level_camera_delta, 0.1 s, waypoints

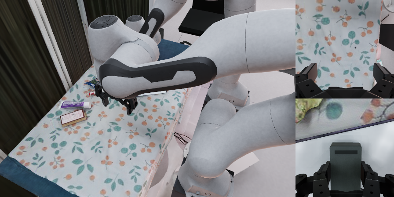R -87 849 939, -8 100 1, 7 -1 100, 41. L -107 601 471, 0 100 -1, 91 0 -40, 85. Camera 898, 0 76 65, 100 0 0

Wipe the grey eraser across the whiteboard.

R486500502500500500461
